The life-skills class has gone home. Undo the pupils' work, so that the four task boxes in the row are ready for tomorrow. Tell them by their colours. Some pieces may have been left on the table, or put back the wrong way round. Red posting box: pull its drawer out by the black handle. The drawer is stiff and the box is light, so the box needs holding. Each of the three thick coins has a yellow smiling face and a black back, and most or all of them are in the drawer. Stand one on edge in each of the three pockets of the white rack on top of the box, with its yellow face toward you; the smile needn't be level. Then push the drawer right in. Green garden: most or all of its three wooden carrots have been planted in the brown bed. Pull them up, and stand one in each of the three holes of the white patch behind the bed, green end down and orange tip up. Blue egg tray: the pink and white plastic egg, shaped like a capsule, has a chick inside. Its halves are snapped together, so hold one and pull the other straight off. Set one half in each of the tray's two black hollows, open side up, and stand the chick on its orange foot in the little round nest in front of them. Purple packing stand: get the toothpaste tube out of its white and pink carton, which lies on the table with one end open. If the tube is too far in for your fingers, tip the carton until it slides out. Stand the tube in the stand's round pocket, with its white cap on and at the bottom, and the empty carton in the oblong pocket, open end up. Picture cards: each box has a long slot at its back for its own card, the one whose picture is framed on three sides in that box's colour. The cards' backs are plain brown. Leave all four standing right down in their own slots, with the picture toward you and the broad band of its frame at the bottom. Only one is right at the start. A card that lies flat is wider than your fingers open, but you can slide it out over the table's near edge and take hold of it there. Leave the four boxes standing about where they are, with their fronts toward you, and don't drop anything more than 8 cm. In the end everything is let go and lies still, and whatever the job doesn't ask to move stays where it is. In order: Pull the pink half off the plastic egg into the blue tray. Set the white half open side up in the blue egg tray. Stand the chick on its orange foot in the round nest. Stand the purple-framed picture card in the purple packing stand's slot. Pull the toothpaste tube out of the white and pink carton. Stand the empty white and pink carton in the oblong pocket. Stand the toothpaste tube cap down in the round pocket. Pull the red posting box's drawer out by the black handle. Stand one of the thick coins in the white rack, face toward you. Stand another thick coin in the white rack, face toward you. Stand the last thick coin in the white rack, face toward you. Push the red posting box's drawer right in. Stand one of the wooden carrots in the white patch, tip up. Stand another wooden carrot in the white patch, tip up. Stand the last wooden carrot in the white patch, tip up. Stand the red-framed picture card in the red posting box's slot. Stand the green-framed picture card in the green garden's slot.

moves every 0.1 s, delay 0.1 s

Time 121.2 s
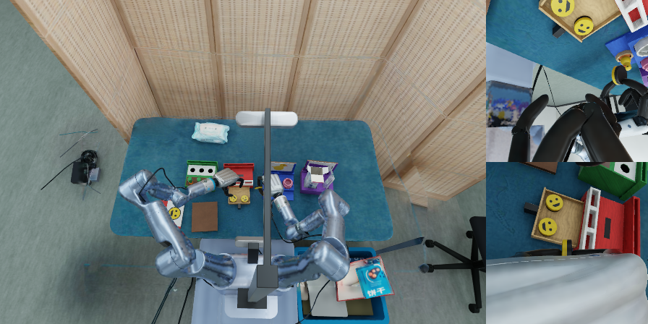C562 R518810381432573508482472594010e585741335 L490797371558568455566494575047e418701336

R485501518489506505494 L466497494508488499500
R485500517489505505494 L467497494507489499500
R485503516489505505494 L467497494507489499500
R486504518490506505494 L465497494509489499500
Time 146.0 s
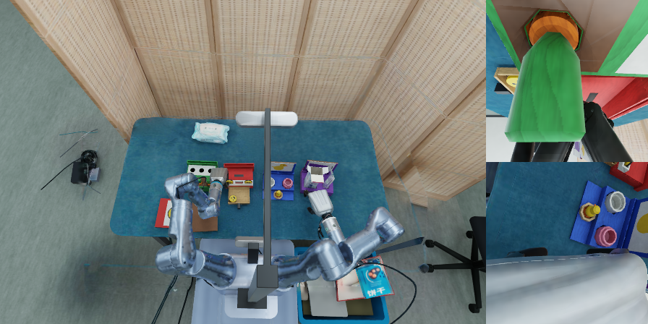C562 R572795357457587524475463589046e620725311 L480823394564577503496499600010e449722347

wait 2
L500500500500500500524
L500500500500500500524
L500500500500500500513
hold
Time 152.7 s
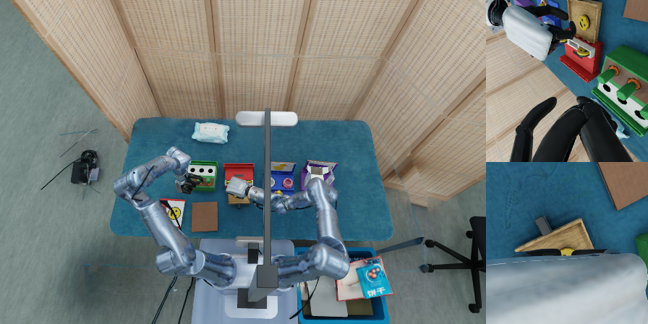C562 R490821374487598483408495539012e572730343 L452790378571548552441580507025e422682331

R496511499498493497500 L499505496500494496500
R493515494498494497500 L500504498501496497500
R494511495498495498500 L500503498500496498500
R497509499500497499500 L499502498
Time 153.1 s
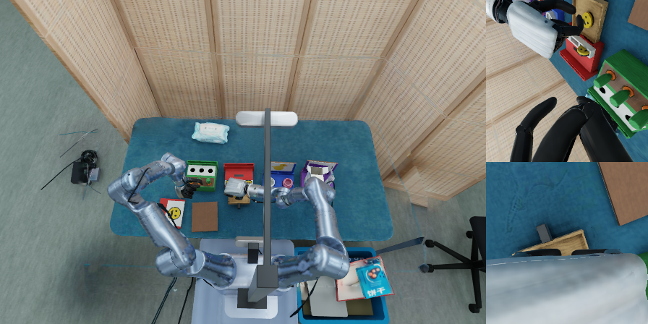C562 R489824373491596475405499531012e570729343 L451792376568543559445584502026e419682329

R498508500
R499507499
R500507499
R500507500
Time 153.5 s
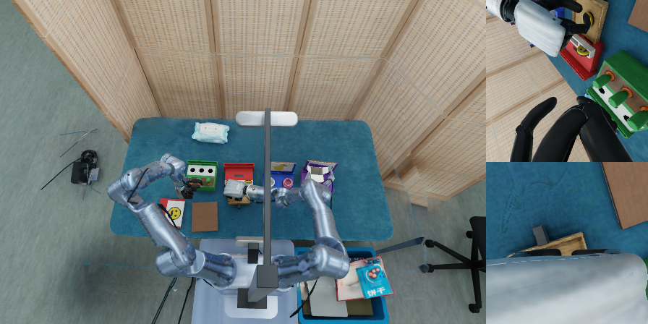C562 R488827372492597476404499529012e567731343 L451792375568543559446584501026e418682329

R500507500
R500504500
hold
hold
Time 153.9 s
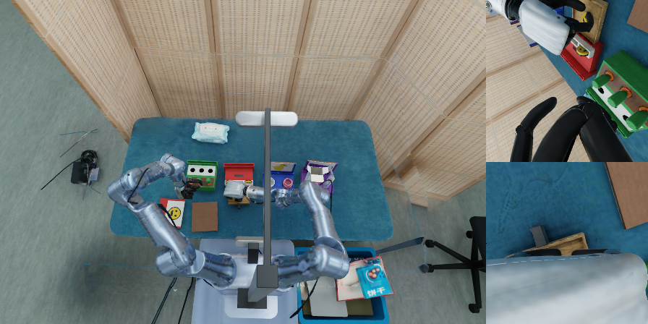C562 R488829372492597476404499529012e566733342 L451792375568543560446584501026e418683329

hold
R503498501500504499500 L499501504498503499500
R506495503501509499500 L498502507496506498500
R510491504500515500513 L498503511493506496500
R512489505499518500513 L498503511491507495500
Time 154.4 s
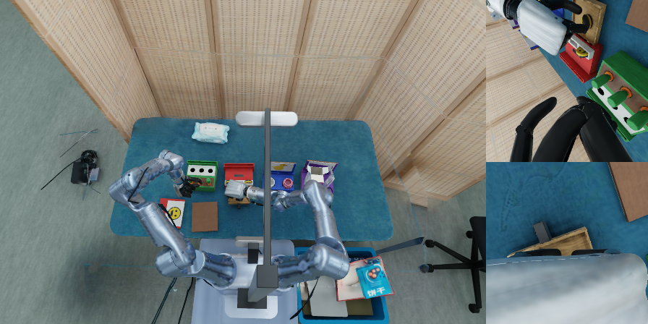C562 R490828374493598481407500536013e570733342 L450793377572544553447585501026e418686331

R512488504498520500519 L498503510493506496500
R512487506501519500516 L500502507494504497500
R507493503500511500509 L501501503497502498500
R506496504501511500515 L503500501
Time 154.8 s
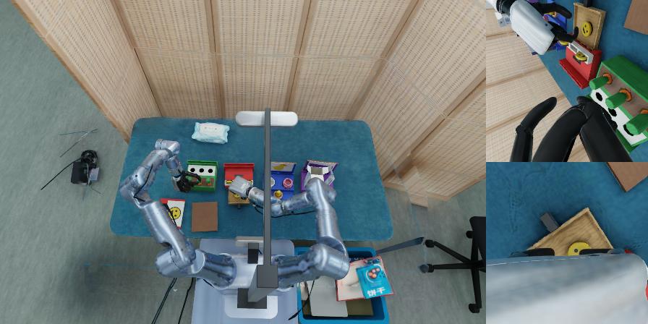C562 R495824376489598483419501558029e571730343 L449794381578545543451587497026e419696336

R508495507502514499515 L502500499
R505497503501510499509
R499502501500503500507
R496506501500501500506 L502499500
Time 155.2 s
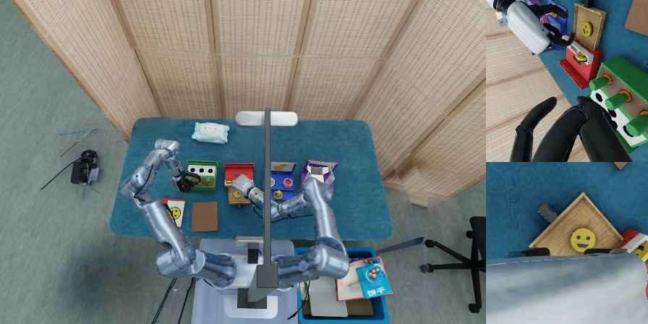C562 R497823378488598487427500568040e568730343 L449794381578545543451587497026e420696336

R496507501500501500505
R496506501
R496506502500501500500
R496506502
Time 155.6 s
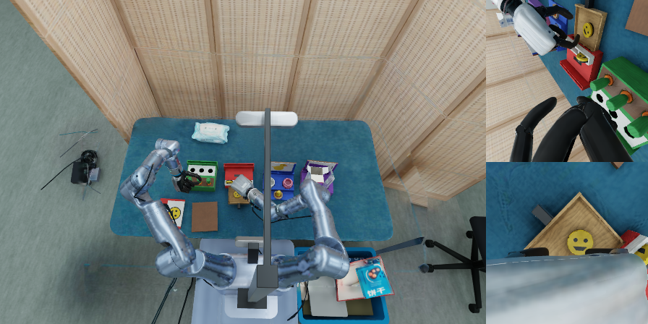C562 R496826379488599488428500570042e566733342 L449794381578545543451587497026e420696336

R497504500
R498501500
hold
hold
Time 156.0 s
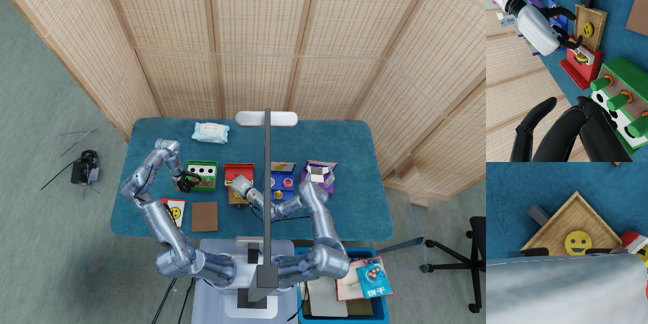C562 R496827379488599487428500570043e565734342 L449794381578545543451587497026e420696336

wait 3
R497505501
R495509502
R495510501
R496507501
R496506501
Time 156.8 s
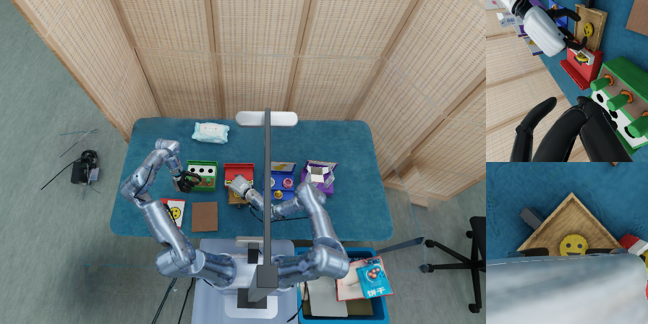C562 R494830380488598487428500570043e563737341 L449794381578545543451587497026e420696336

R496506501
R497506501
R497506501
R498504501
